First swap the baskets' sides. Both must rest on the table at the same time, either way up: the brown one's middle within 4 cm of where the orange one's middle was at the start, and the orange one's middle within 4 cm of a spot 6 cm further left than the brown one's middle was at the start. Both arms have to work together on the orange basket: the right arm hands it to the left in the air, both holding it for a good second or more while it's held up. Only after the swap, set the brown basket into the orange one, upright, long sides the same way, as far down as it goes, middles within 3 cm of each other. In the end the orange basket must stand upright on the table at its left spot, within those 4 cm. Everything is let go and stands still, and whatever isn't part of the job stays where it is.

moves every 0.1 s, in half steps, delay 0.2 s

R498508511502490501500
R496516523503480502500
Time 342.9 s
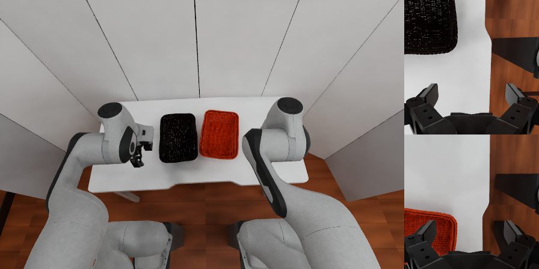C564 R555704327502600499502499400085e556620209 L427708324501600496505496400085e431619209

R492532546506460506500
R488550565507444508500
R486568580506432510500
R487578587504428509500
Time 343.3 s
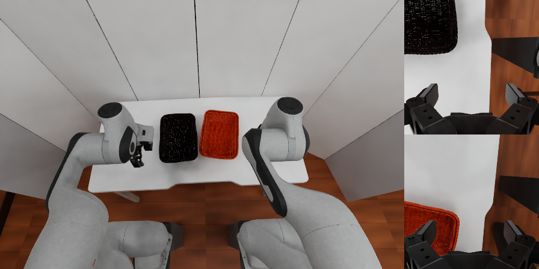C564 R554704330500600503513503401085e557620211 L427708324501600496505496400085e431619209

R485580590504424509500
R485578593505424507500
R483572597506424510500
R482568598506424510500
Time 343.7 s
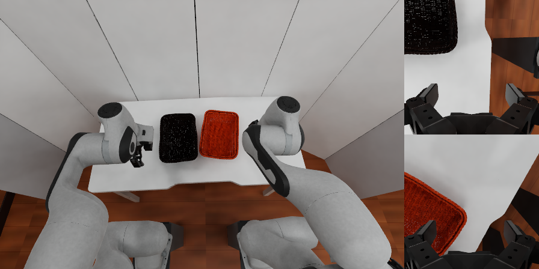C564 R552712340495600506544508411085e561616221 L427708324501600496505496400085e431619209

R481568600506424510500
R483570601507424508500
R482576603508424509500
R484582604509424508500
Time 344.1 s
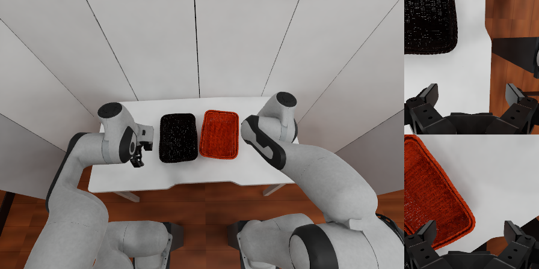C564 R550722352487599507575515435085e563612239 L427708324501600496505496400085e431619209

R483592597508432507500
R484600588507438504500
R485592565504458500500
R487580546503474499500
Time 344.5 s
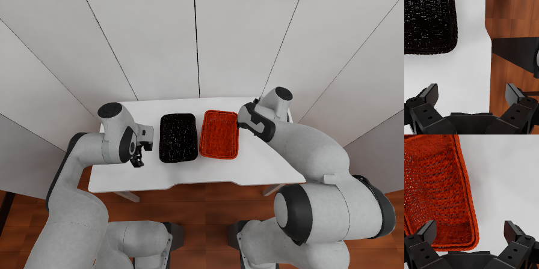C564 R546733367477597505593524473085e558613260 L427708324501600496505496400085e431619209

R490552529501486498500
R492528518502492501500
R495510513
R495502509
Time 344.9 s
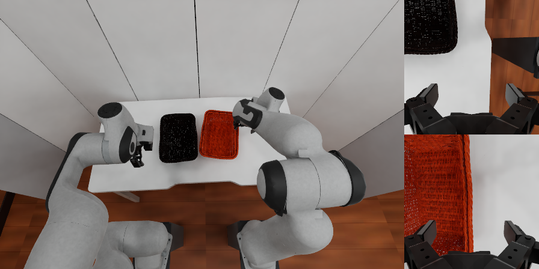C564 R545744372477597502596523487085e552616274 L427708324501600496505496400085e431619209

R496502507
R497504505
R497504505
R500506504
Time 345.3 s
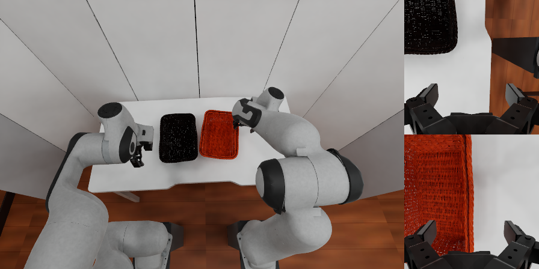C564 R545744373477597503596523488085e552617275 L427708324501600496505496400085e431619209

R500506504
R501506503
R501504503
hold
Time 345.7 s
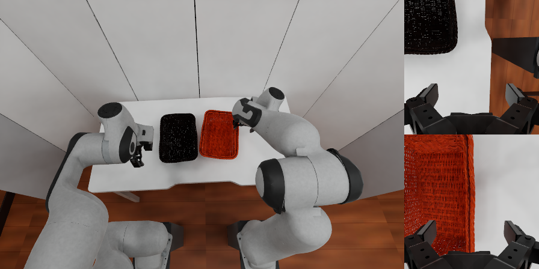C564 R544744374476597503596524489085e552617275 L427708324501600496505496400085e431619209

hold
hold
hold
hold
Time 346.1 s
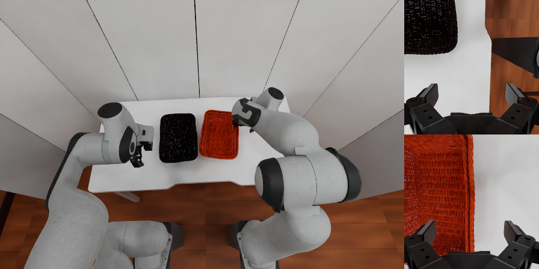C564 R544745374476597503596524489085e551617276 L427708324501600496505496400085e431619209

hold
R495522501500500500490
R489544503500500500490
R481580505500498500476
R477606508499498497485
R481604505498498496479
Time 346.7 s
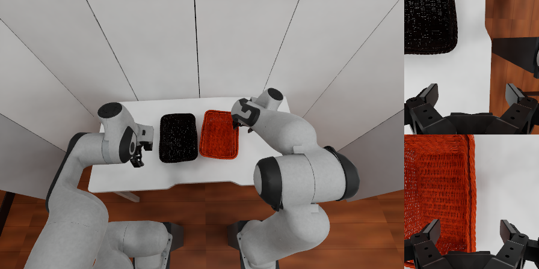C564 R543747375475597504596525489074e550618278 L427708324501600496505496400085e431619209

R485592505498498496492
R488566509499498497487
R491546511501500498494
R495522509502500501495
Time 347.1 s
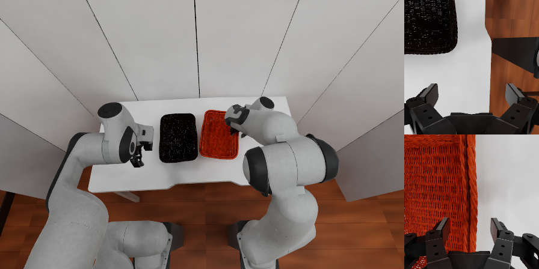C564 R539762374476597503596524489052e546623287 L427708324501600496505496400085e431619209

R498506508
R501496505502498501460
R501492505502500501460
R501492503502500501460
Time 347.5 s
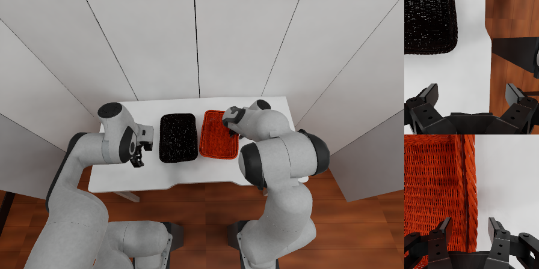C564 R538768375476597502596524489046e544626291 L427708324501600496505496400085e431619209

R499494502502498501472
R498494499500498500487
R501496498500500500490
R499496497500500500490
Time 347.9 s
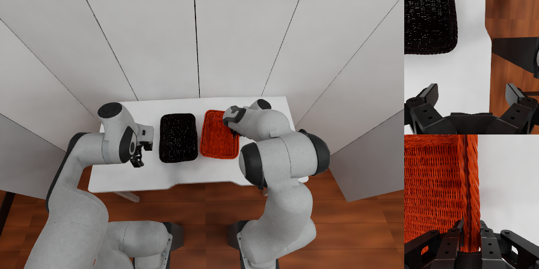C564 R539767376476597503596524489010e544626291 L427708324501600496505496400085e431619209

R499496497500500500490
R499496497
R499496497
R499496497
R499496497
R499470497 L496500511498490499500
R500442496 L490500522498478499500
R499386495 L479500544496456495500
R497336489 L470502564493440492500
R472302484499502502490 L466504582490428490500
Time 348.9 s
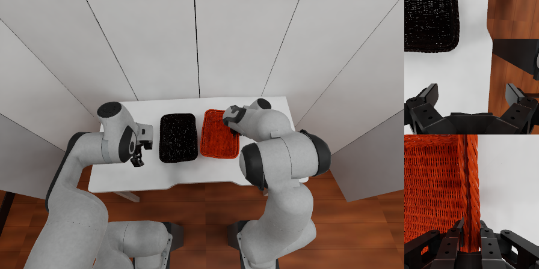C564 R539765376477597503597524490010e545625289 L426708325501600496511496401085e431619210

R445290480499500502490 L464508595489422487500
R392328475499496502490 L464510599489418487500
R353372475497494501490 L465510600489418487500
R322432480497492498490 L466508598489418487500
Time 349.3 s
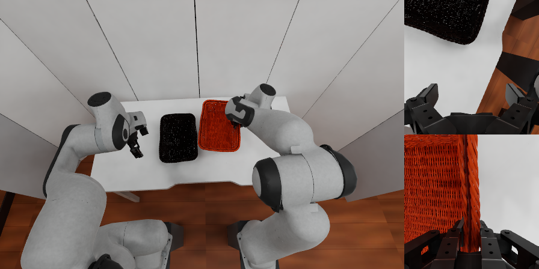C564 R537743377476597504597524492010e550618277 L422706332505600496540494409085e433615219

R309476487496492495490 L466506598489418487500
R308500493494490494490 L465504597491416488500
R312510502494492494490 L465504597491416488500
R315514513497492494490 L466504596491418488500
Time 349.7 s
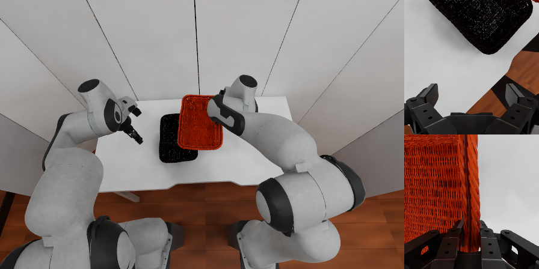C564 R508725373473596503596527498010e549615267 L415707347513599495577487438085e431612236

R312516521497492494490 L466504596491418488500
R323514523497492494490 L469504590493424489500
R334514524497494494490 L470504584494430490500
R372512521497496494490 L477506568496446491500
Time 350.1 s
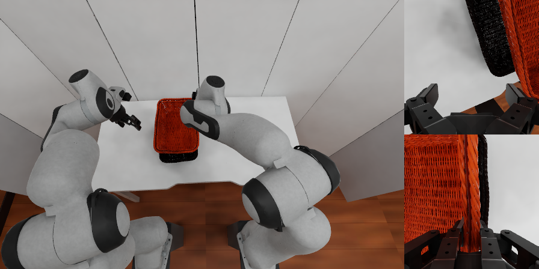C564 R478725371473596500596527505010e541617272 L410706359519598498595481476085e429612248

R406510519497498494490 L483506553496458491500
R450508519497502494490 L491504536498474492500
R478506518499504495490 L496504523500484493500
R495504513500504493490 L498502515500492496500
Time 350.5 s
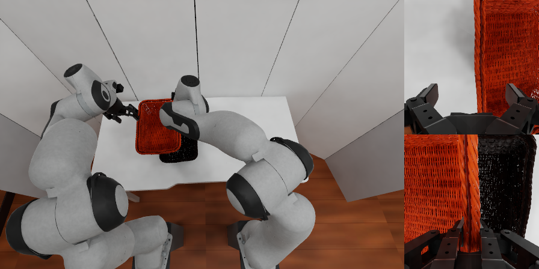C564 R459726372473596499596527509010e533621278 L406706367521598501598479502085e427612256

R499504509500504493490 L501502510500494496500
R500504507499504495490 L502504508500494496500
R500504507499504495490 L502504508500496496500
R499504506499504495490 L500504507
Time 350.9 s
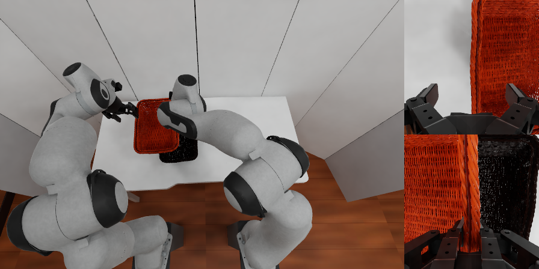C564 R457726373474597499596526509010e532623280 L406706369522597502597478507085e426613257

R499504506 L499504506
R497504505 L497502505
R496502502 L498502503
hold
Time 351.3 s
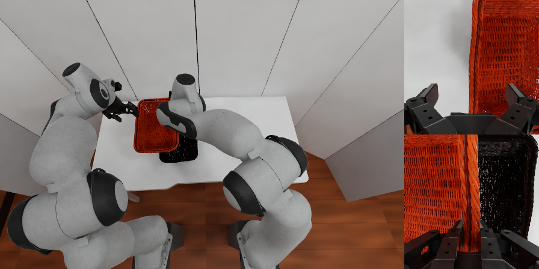C564 R457727374476597499597524507010e531623280 L406707369524597502597476508085e426613258

hold
hold
hold
hold
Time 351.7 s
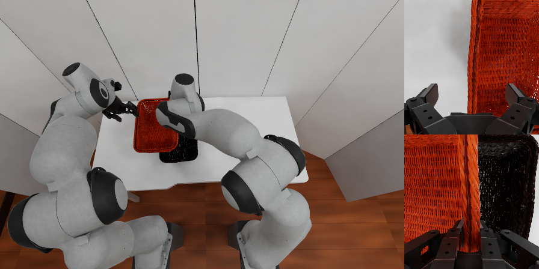C564 R456727374476597499597524507010e530624281 L406707370524597502597476509085e426613259

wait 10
L507520500501500498490
L512542500500502496490
L519576499499502495475
L526604499499504495484
L528604500498502496478
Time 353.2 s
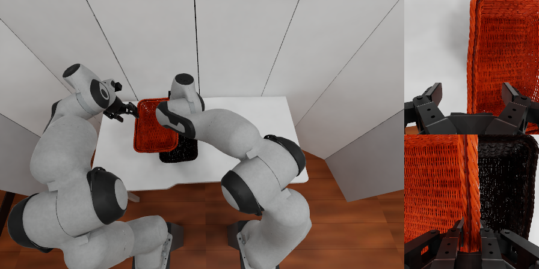C564 R456727374476597499597524507010e530624281 L406709370525597503596475508075e425613259

L528592500497502498492
L525568501498502499487
L521550500500502500494
L515530502500500500494
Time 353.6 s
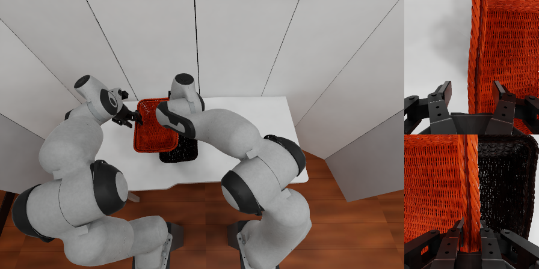C564 R456727374476597499597524507010e530624281 L409723370527596501596473507052e425614264

L512518500
L509510501500500500460
L507506500500500500460
L507506500500500500460
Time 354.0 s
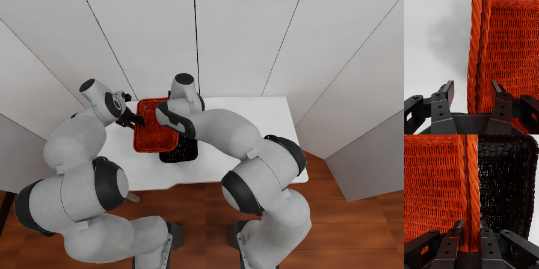C564 R456727374476597499597524507010e530624281 L410727370527596501596473507046e424615266

L507506500500500500471
R504502500 L502506497499500502486
L499506497501500503488
L498504499501500503488
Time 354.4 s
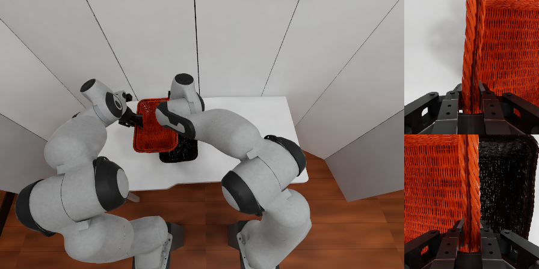C564 R456727374477597499597523507010e530623281 L412727370528596501596472507012e424615266

L497504498501500503489
hold
hold
R501498503
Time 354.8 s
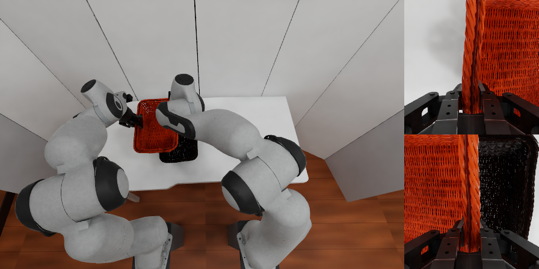C564 R456727373477597499597523507010e530623281 L412728370528596501596472507012e424615266

L496500500
L496500500
L496500500
L495500497
L495500497
L495500497
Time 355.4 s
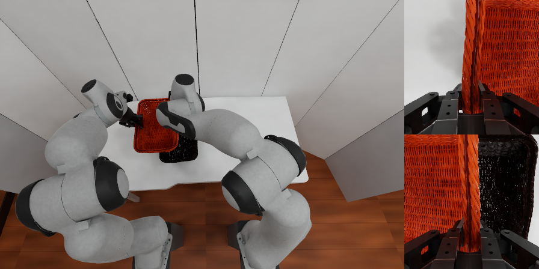C564 R457727374477597499597523507010e530623281 L412728370528596502596472506012e425615266

L495500497
L495500497
L495500497
L495500497
L495500497
L495500497
L495500497
L495500497
L495500497
L495500497
L495500497
R498498499499500502535 L495502497
R498498499499500502535 L495502497
R498498499499500502535 L495502497
R498504496497500501522 L499498495
R495516493497500498510 L500492496
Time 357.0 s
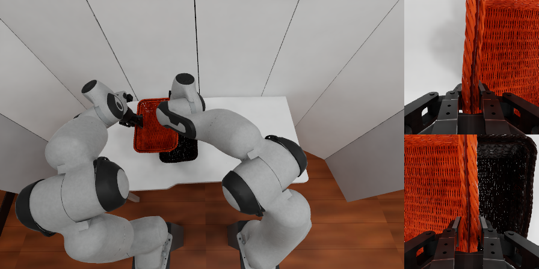C564 R457726374476597500597524507029e531623280 L412729370527596503596473506012e425615266

R495522493 L501490498
R493520496 L501490498
R495516501 L501490498
R494510506 L501490498
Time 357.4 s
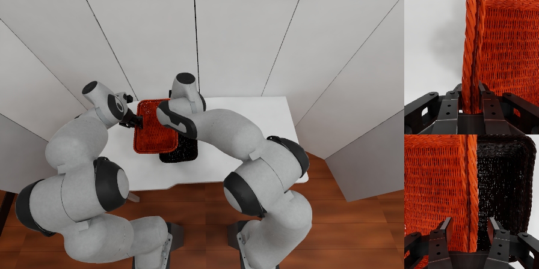C564 R457725373476597499597524508045e531623280 L411729370526596503596474506012e425615266

R495508509 L501492498
R495504509 L500494500
R494502510
R501474510502500501506
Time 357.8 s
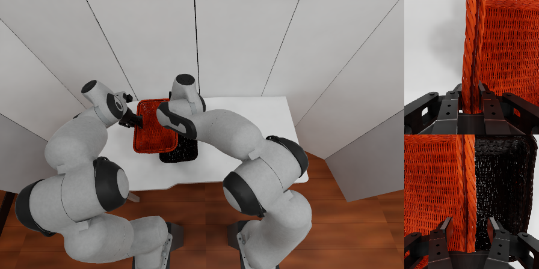C564 R457727373477597498597524508045e531623280 L411728370527596502596473507012e425615266

R508446509502500501506
R549412507500500500514
R590386504498502499509
R647416497498500499510
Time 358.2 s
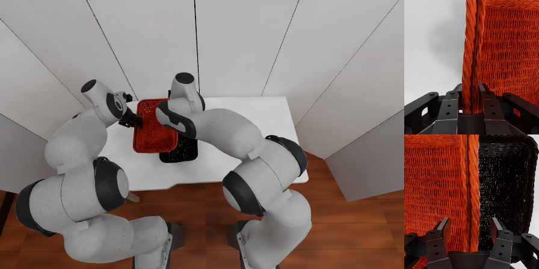C564 R456724374476597499597524508051e532623280 L411728370527596502596473507012e425615266

R687458492
R665546482501498498509
R624620472501498498507
R562660469501498498513
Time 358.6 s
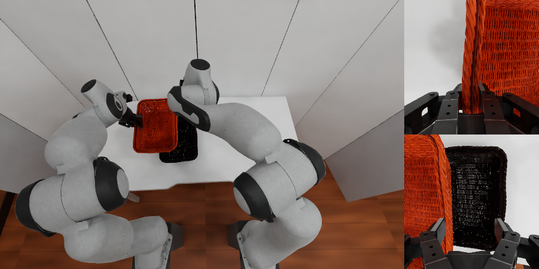C564 R474714378476597498597524506062e538619277 L411728370527596502596473507012e425615266

R517670471503498499507
R495638481503496499508
R489602491
R492554498
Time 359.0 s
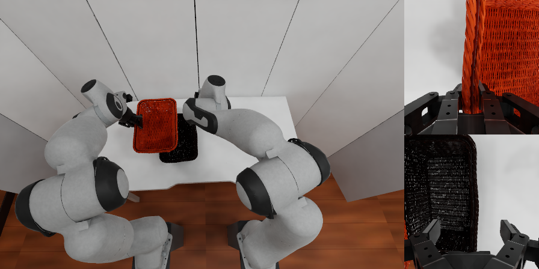C564 R486732376476597498597524506076e540619278 L411728370527596502596473507012e425615266

R497518501
hold
R502488501
R503490499
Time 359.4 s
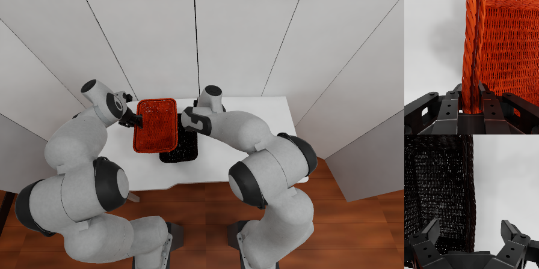C564 R484746374477597497597523506077e536623283 L411728370527596502596473507012e425615266

R503492495
R504494493
R504494493
R505498491
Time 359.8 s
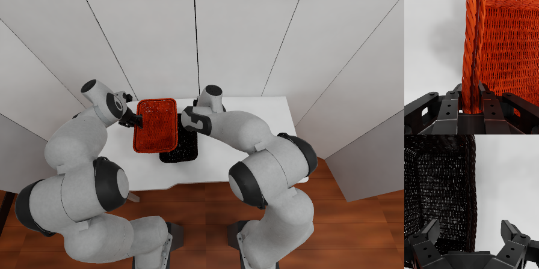C564 R484745375476597499597524508077e536623283 L411728370527596502596473507012e425615266

R505500491
R504502493
R502502497
hold
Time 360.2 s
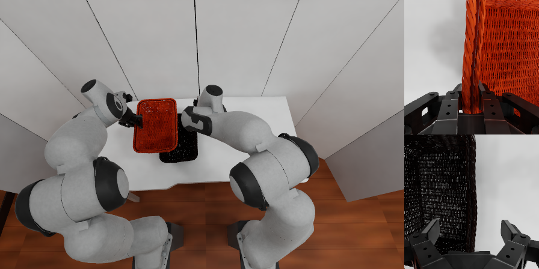C564 R484745375476597499597524508077e536623282 L411728370527596502596473507012e425615266

hold
hold
R494522503500500500494
R488546505500500500494
R480580507500500500483
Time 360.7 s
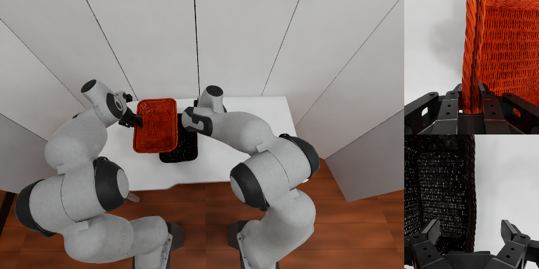C564 R484745374476597499597524508077e537622282 L411728370527596502596473507012e425615266

R475612511498500499489
R473616515498500499482
R477610517497500498492
R477588519498500499487
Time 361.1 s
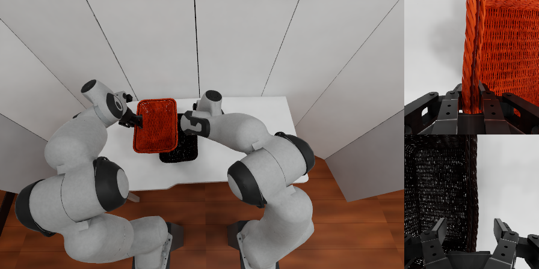C564 R482752373475597499597525508060e535625285 L411728370527596502596473507012e425615266

R478568522498500499494
R482542524500500500495
R484528523
R487518523500500500460
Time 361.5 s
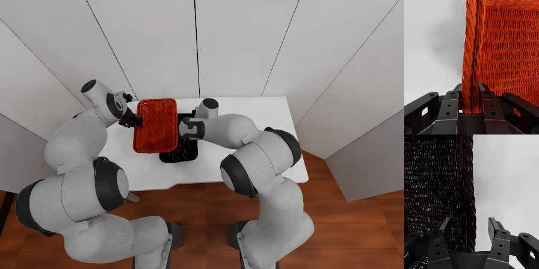C564 R481764372476597499597524507046e531629291 L411728370527596502596473507012e425615266

R488516521499500502460
R489516519499500502460
R490518517500500500472
R491518516498500499487
